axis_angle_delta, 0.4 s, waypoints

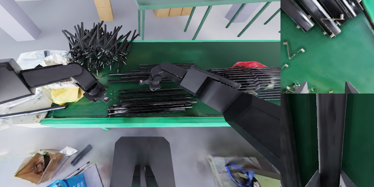R 589 -71 18, 1 0 -100, 100 8 1, 19. L 463 261 106, 1 -1 -100, -81 59 -2, 39. Base. Camera 220 25 586, 50 0 -87, 0 -100 0

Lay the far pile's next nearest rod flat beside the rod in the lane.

right position: 0.0 0.4 -0.3; rotation: -0.79 0.61 0.07 0.3; gripper: 0.0
left position: 0.0 0.0 0.0; gripper: 4.0
base: 0.0 0.0 0.0
